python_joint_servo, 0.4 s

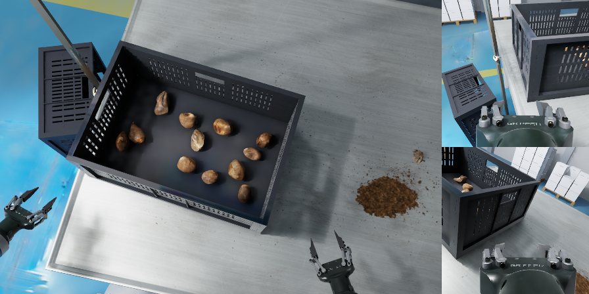R joints -106 62 85 117 12 -14 -63, 341 -448 203, 82 30 -48, 48 -82 30, 63. L joints 130 -69 -74 -136 -29 30 28, 304 344 150, 79 -20 -58, -27 -96 -3, 61. Camera 200 -196 1350, 28 6 -96, 20 -98 0
right.servo_j([-1.856, 1.087, 1.487, 2.048, 0.210, -0.242, -1.099])
right.gripper.move(0.063)
left.servo_j([2.268, -1.212, -1.290, -2.381, -0.507, 0.524, 0.496])
left.gripper.move(0.061)

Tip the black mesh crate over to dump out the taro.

right.servo_j([-1.842, 1.042, 1.428, 2.151, -0.131, 0.353, -0.982])
right.gripper.move(0.056)
left.servo_j([2.259, -1.180, -1.229, -2.406, -0.518, 0.544, 0.430])
left.gripper.move(0.000)
